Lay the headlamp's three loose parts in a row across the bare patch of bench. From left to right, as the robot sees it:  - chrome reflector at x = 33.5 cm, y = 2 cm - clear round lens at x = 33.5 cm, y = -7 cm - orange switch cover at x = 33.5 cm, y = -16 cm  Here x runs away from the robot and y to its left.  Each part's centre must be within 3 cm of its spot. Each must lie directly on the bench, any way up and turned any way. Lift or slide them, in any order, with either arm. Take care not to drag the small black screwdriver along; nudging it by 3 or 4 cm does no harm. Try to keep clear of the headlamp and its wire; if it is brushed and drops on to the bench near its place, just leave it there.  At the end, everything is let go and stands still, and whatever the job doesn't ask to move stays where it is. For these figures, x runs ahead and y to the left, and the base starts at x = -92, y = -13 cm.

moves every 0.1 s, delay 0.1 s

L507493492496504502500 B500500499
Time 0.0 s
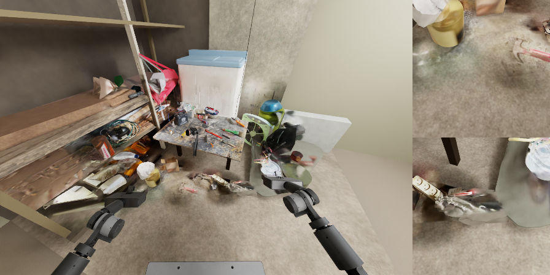C539 R596669370500566575600504497086e602629246 L400681358501566575600499499086e393632232 E500537

L516489483491509504500
L526481472485515506500
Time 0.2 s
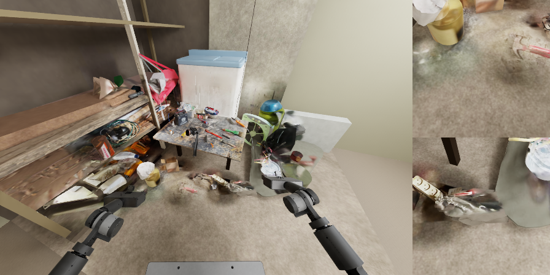C539 R596669370500566575600504497086e602629246 L401679356503569572600501496086e391632233 E500537

L533473464480519508500
L536469460478521509500
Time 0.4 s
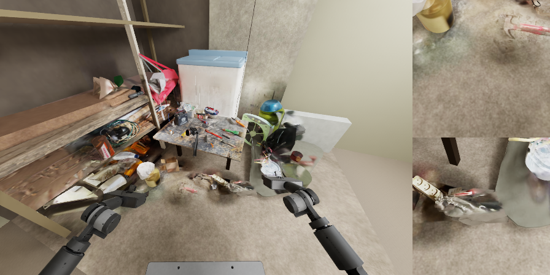C539 R596669370500566575600504497086e602629246 L407674349507578563599505484086e387631237 E500537

L536468459478522510500
L536467459478522510500
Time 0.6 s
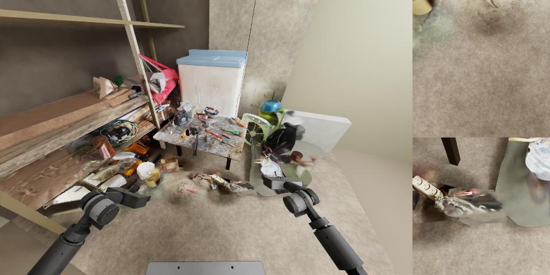C539 R596669370500566575600504497086e602629246 L414668341509587547594507468086e386629247 E500537

L536466460478522510500
L535466461479522510500
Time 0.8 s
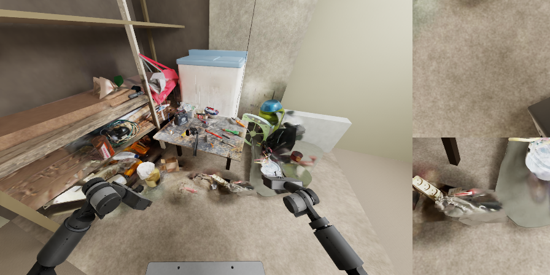C539 R596669370500566575600504497086e602629246 L421661332509595531587508452086e388626259 E500537

L534467462480521509500
L527474471484516507500
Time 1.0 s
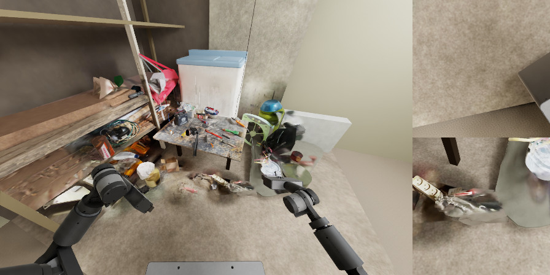C539 R596669370500566575600504497086e602629246 L429654324505599515578505438086e395621270 E500537

L519481479489512505500
L509492488494507503500
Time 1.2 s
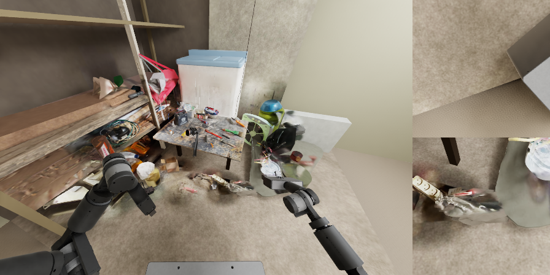C539 R596669370500566575600504497086e602629246 L434649319502600504571501430086e402617277 E500537

L504498496498502501500
L501501498
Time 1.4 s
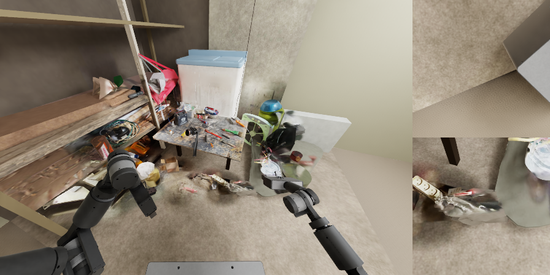C539 R596669370500566575600504497086e602629246 L436647317501600501569500427086e404616278 E500537

L501501498
L501501498
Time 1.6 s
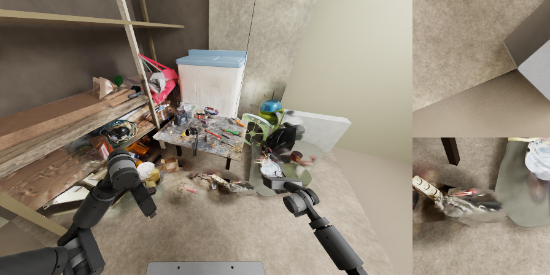C539 R596669370500566575600504497086e602629246 L435647317500600501569500427086e404616279 E500537

L501501498
hold
B505500497
B510500495
B515500493
B519500492
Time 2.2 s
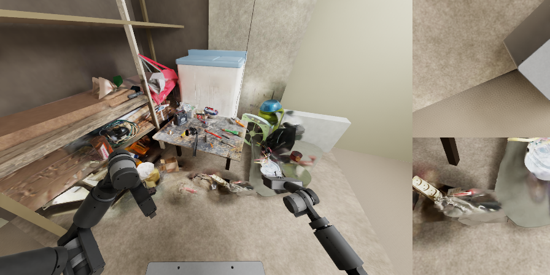C539 R596669370500566575600504497086e602629246 L435647317500600501569500427086e404616279 E500537

B520500491
B520500491
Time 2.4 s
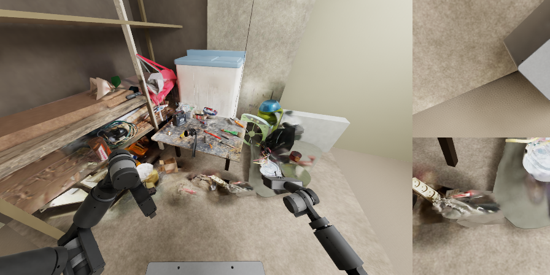C539 R596669370500566575600504497086e602629246 L435647317500600501569500427086e404616279 E500537

B520500491
B519500491
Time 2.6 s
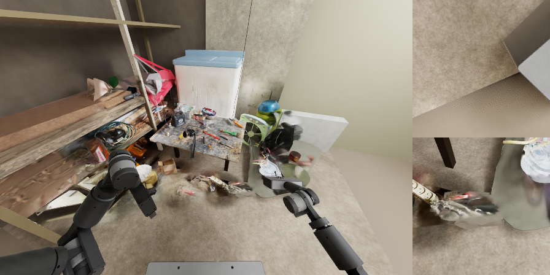C539 R596669370500566575600504497086e602629246 L435647317500600501569500427086e404616279 E500537

B519500491
B519500491
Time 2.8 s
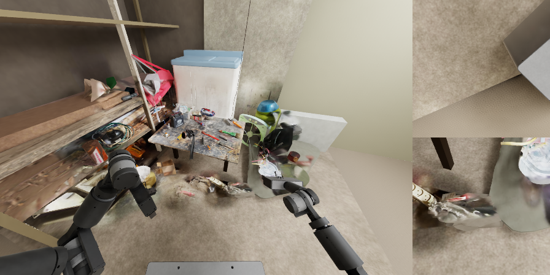C539 R596669370500566575600504497086e602629246 L435647317500600501569500427086e404616279 E500537

B520500491
B520500491
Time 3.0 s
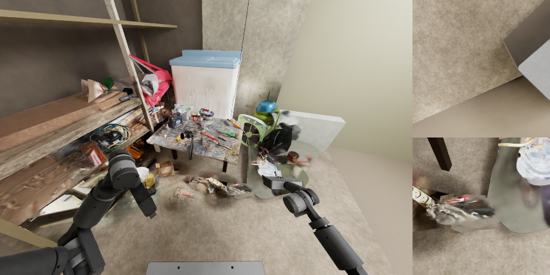C539 R596669370500566575600504497086e602629246 L435647317500600501569500427086e404616279 E500537

B520500491
B520499491
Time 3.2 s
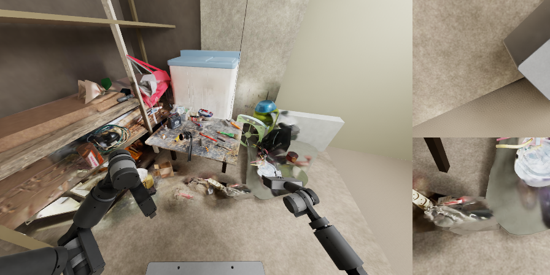C539 R596669370500566575600504497086e602629246 L435647317500600501569500427086e404616279 E500537

B520499491
B520499491
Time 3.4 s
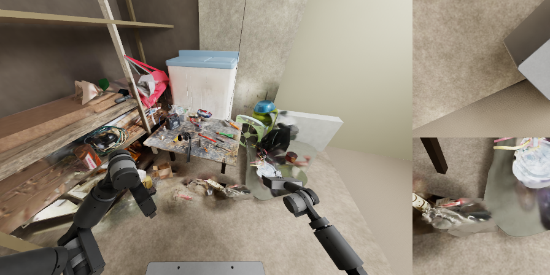C539 R596669370500566575600504497086e602629246 L435647317500600501569500427086e404616279 E500537

B520499491
B520499491
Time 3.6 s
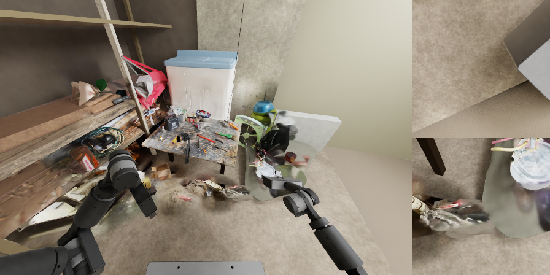C539 R596669370500566575600504497086e602629246 L435647317500600501569500427086e404616279 E500537

B520499492
B520499492
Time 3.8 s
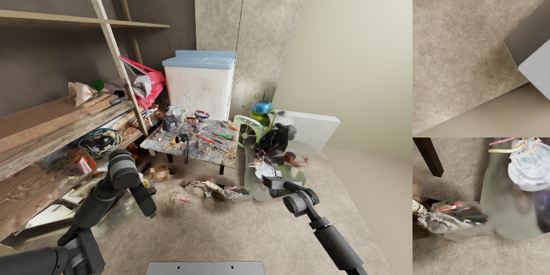C539 R596669370500566575600504497086e602629246 L435647317500600501569500427086e404616279 E500537

B520500491
B519500491
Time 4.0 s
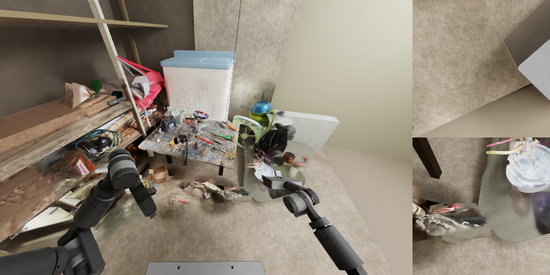C539 R596669370500566575600504497086e602629246 L435647317500600501569500427086e404616279 E500537

B519500491
B519499491
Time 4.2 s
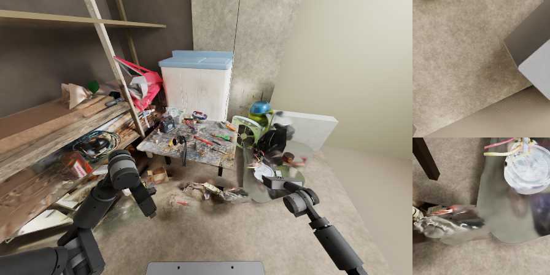C539 R596669370500566575600504497086e602629246 L435647317500600501569500427086e404616279 E500537

B520499491
B520499491
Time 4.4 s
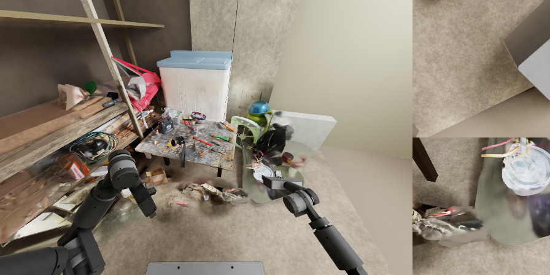C539 R596669370500566575600504497086e602629246 L435647317500600501569500427086e404616279 E500537

B520499491
B520499491
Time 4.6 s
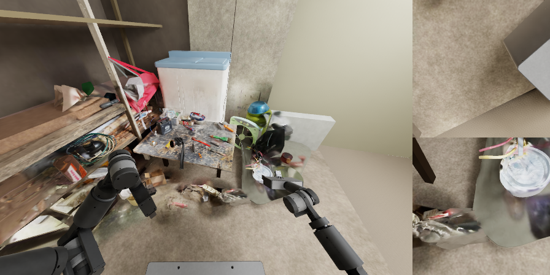C539 R596669370500566575600504497086e602629246 L435647317500600501569500427086e404616279 E500537

B520499491
B520499491
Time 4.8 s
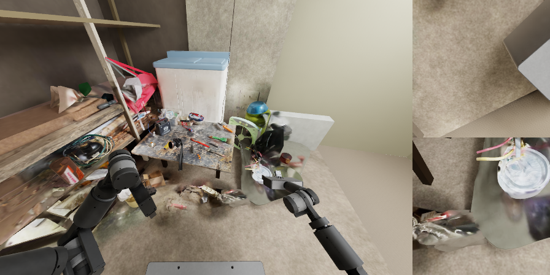C539 R596669370500566575600504497086e602629246 L435647317500600501569500427086e404616279 E500537

B520499491
B520500491
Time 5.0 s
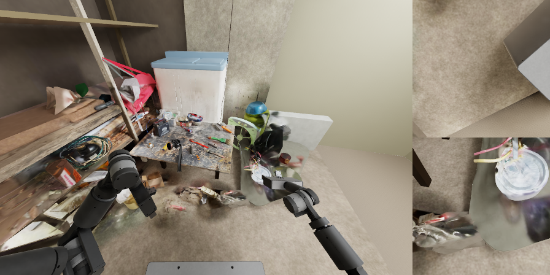C539 R596669370500566575600504497086e602629246 L435647317500600501569500427086e404616279 E500537

B520500491
B520500491
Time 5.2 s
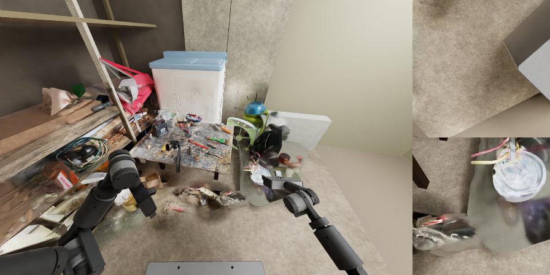C539 R596669370500566575600504497086e602629246 L435647317500600501569500427086e404616279 E500537

B520499491
B520499491
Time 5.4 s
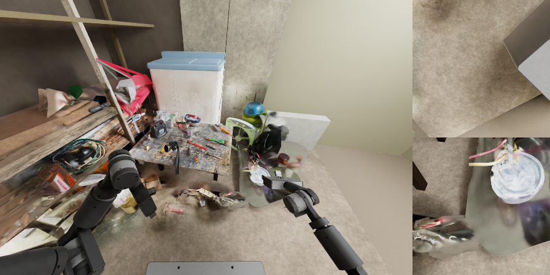C539 R596669370500566575600504497086e602629246 L435647317500600501569500427086e404616279 E500537

B520499491
B520499491
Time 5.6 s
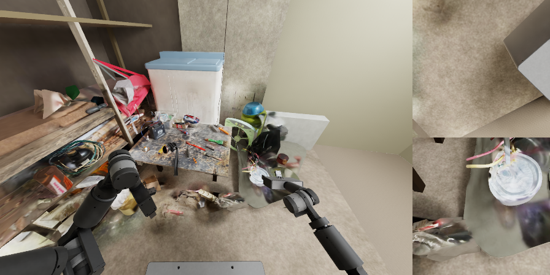C539 R596669370500566575600504497086e602629246 L435647317500600501569500427086e404616279 E500537

B519499491
B519499491
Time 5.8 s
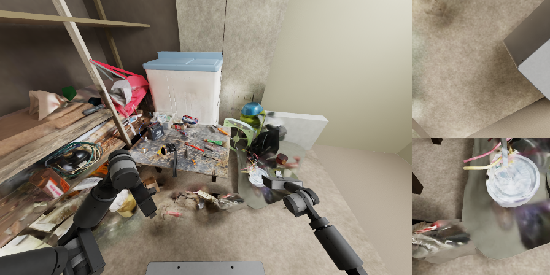C539 R596669370500566575600504497086e602629246 L435647317500600501569500427086e404616279 E500537

B519500491
B520500492
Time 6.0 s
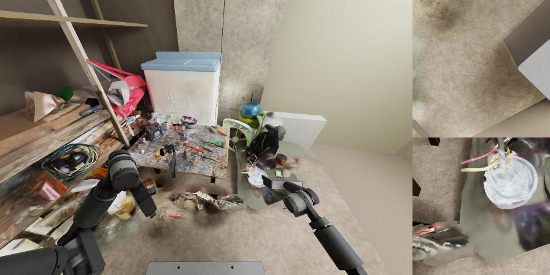C539 R596669370500566575600504497086e602629246 L435647317500600501569500427086e404616279 E500537

B520500491
B520499491
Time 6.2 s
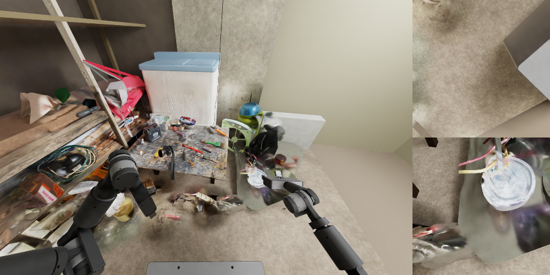C539 R596669370500566575600504497086e602629246 L435647317500600501569500427086e404616279 E500537

B520499491
B520499491
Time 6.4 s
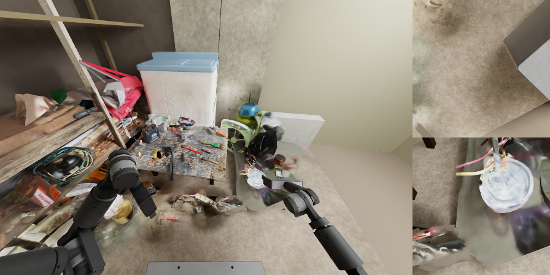C539 R596669370500566575600504497086e602629246 L435647317500600501569500427086e404616279 E500537

B520499491
B520500491
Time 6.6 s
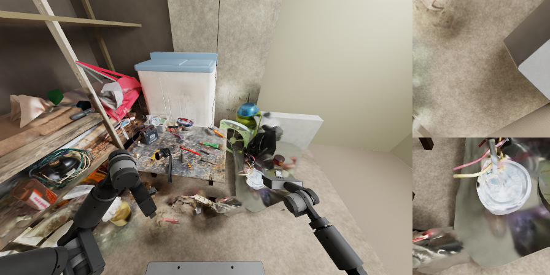C539 R596669370500566575600504497086e602629246 L435647317500600501569500427086e404616279 E500537

B520500491
B520500491
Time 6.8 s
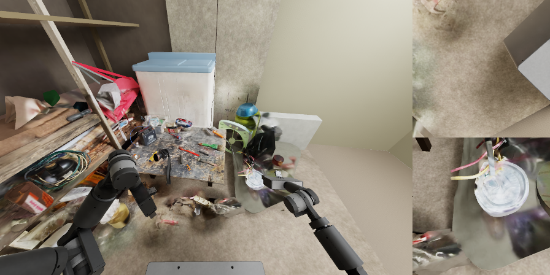C539 R596669370500566575600504497086e602629246 L435647317500600501569500427086e404616279 E500537

B520499491
B520499491
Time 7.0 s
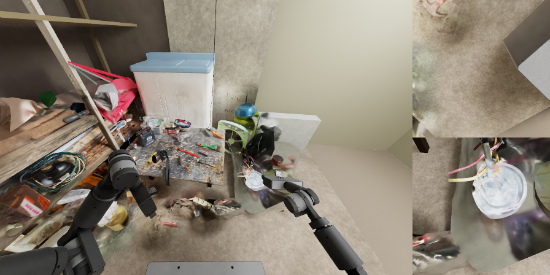C539 R596669370500566575600504497086e602629246 L435647317500600501569500427086e404616279 E500537

B520499491
B520499491
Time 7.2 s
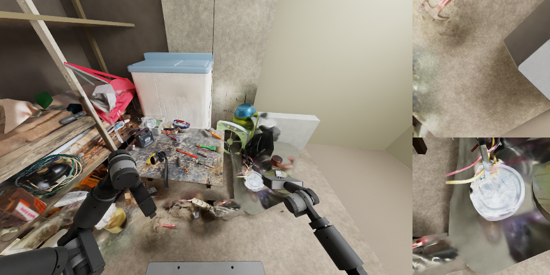C539 R596669370500566575600504497086e602629246 L435647317500600501569500427086e404616279 E500537

B520500491
B520500491
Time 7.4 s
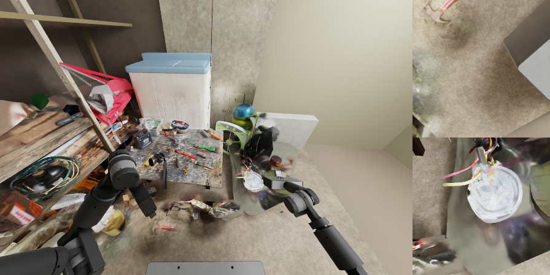C539 R596669370500566575600504497086e602629246 L435647317500600501569500427086e404616279 E500537

B520500491
B520499491
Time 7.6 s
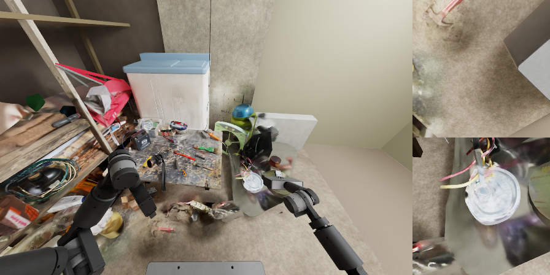C539 R596669370500566575600504497086e602629246 L435647317500600501569500427086e404616279 E500537

B520499491
B520499491
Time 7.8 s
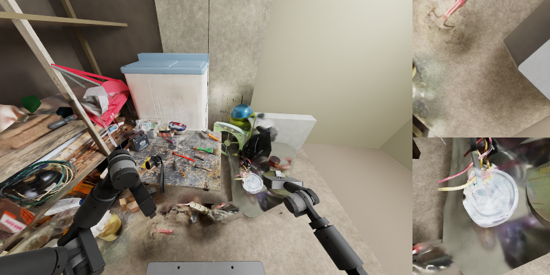C539 R596669370500566575600504497086e602629246 L435647317500600501569500427086e404616279 E500537

B520499491
B520500491
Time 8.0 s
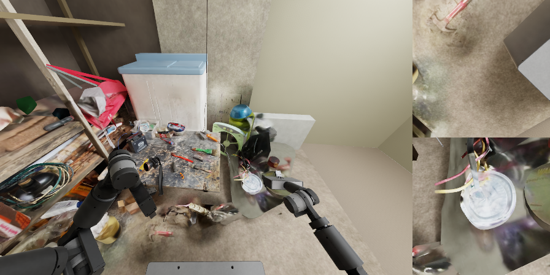C539 R596669370500566575600504497086e602629246 L435647317500600501569500427086e404616279 E500537

B520500491
B519500491
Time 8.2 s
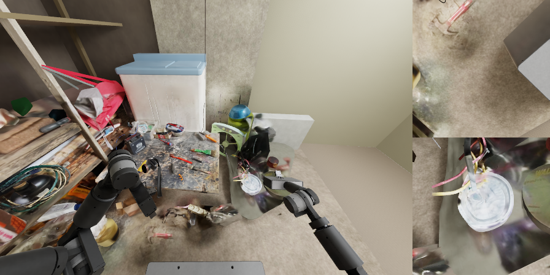C539 R596669370500566575600504497086e602629246 L435647317500600501569500427086e404616279 E500537

B520500492
B520499491
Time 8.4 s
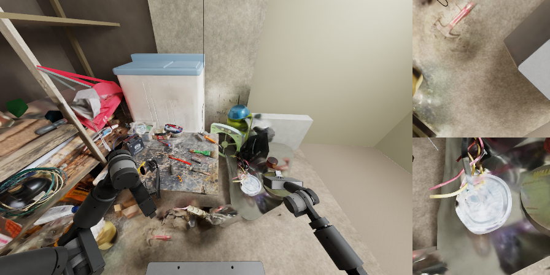C539 R596669370500566575600504497086e602629246 L435647317500600501569500427086e404616279 E500537

B520499491
B520499491
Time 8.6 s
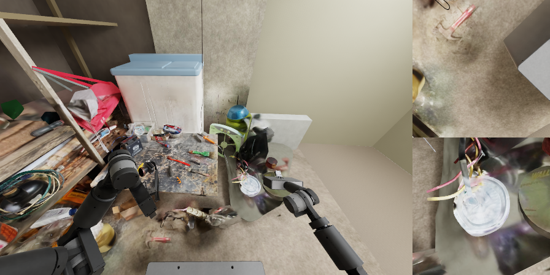C539 R596669370500566575600504497086e602629246 L435647317500600501569500427086e404616279 E500537

B520499491
B520500491
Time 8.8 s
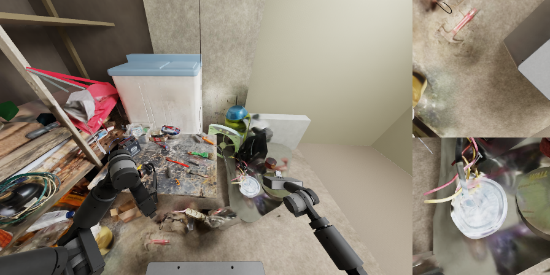C539 R596669370500566575600504497086e602629246 L435647317500600501569500427086e404616279 E500537

B520500491
B520500491
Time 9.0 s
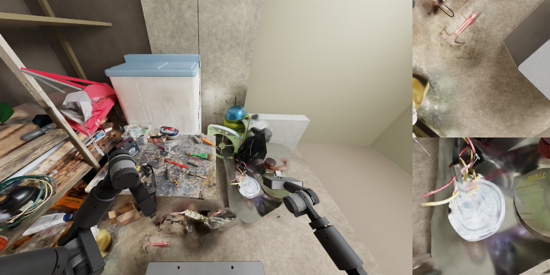C539 R596669370500566575600504497086e602629246 L435647317500600501569500427086e404616279 E500537

B520500491
B520499491
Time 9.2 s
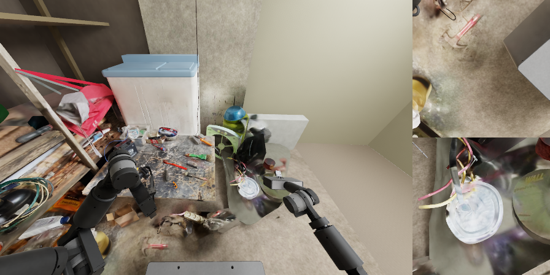C539 R596669370500566575600504497086e602629246 L435647317500600501569500427086e404616279 E500537

B520499491
B520499491
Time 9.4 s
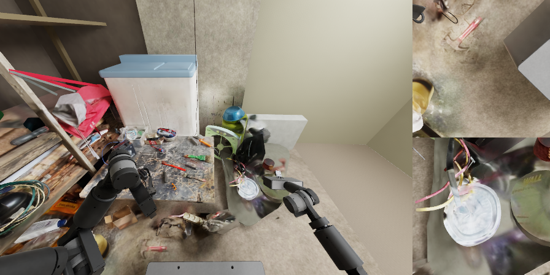C539 R596669370500566575600504497086e602629246 L435647317500600501569500427086e404616279 E500537

B520500491
B520500491
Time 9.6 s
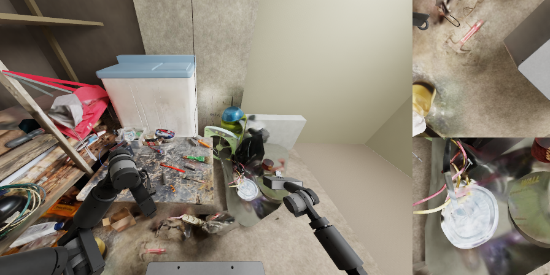C539 R596669370500566575600504497086e602629246 L435647317500600501569500427086e404616279 E500537

B520500491
B520500491
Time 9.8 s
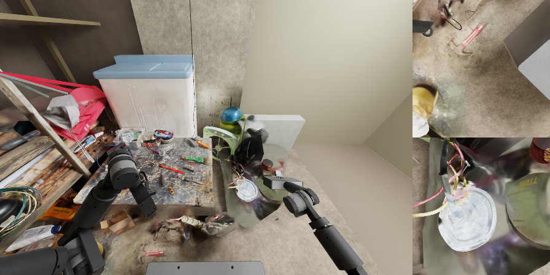C539 R596669370500566575600504497086e602629246 L435647317500600501569500427086e404616279 E500537

B520500491
B519499491
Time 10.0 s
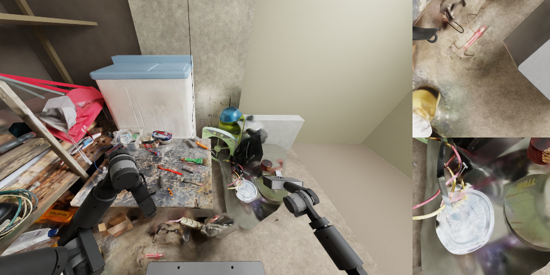C539 R596669370500566575600504497086e602629246 L435647317500600501569500427086e404616279 E500537

B519499491
B520499491
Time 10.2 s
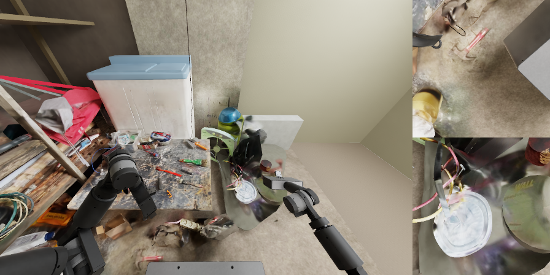C539 R596669370500566575600504497086e602629246 L435647317500600501569500427086e404616279 E500537

B520500492
B520500492
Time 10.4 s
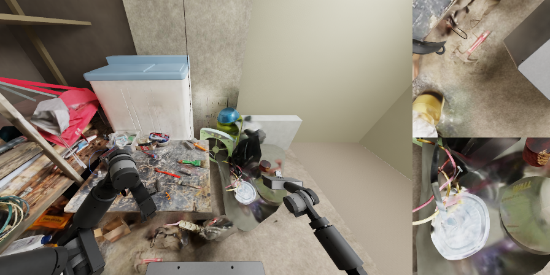C539 R596669370500566575600504497086e602629246 L435647317500600501569500427086e404616279 E500537

B520500491
B520500491
